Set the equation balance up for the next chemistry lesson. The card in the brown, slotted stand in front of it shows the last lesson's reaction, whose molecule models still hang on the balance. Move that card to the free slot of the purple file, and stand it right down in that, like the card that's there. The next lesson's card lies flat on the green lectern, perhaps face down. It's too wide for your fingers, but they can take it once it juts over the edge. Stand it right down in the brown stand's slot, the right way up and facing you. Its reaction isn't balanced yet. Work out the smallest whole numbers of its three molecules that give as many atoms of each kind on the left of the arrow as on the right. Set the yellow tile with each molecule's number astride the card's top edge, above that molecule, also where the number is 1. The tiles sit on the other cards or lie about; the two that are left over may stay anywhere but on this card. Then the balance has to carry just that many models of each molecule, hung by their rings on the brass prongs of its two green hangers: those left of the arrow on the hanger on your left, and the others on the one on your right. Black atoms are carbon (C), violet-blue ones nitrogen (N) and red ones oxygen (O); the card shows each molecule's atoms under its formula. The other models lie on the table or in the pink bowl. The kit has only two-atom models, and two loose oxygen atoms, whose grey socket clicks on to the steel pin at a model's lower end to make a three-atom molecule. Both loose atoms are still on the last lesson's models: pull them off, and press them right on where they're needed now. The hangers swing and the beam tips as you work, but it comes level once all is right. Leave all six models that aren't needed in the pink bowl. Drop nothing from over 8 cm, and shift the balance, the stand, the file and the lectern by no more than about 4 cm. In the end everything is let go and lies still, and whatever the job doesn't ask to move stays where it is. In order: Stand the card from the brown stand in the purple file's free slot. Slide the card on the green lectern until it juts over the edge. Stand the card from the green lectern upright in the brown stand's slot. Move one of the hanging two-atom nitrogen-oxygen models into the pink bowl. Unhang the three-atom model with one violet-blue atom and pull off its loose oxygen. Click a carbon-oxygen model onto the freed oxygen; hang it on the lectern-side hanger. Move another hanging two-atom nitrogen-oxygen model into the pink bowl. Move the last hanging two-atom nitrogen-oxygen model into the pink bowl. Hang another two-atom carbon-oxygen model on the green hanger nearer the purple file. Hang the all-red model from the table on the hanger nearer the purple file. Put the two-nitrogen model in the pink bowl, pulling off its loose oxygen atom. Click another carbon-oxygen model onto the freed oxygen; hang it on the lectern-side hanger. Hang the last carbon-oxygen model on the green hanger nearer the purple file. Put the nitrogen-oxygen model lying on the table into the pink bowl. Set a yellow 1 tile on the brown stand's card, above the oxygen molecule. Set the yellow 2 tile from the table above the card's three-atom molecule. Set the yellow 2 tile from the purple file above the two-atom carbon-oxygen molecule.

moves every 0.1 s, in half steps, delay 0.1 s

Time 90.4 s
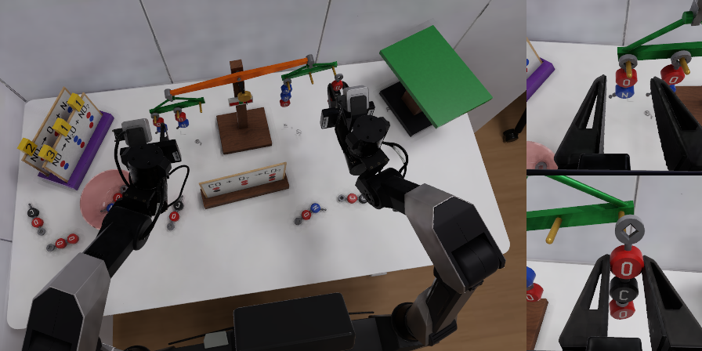C571 R539683361483515597598498517023 L443684336483537592598498519038

R493512495
R495512495
R496510497
R498506498
R498504498
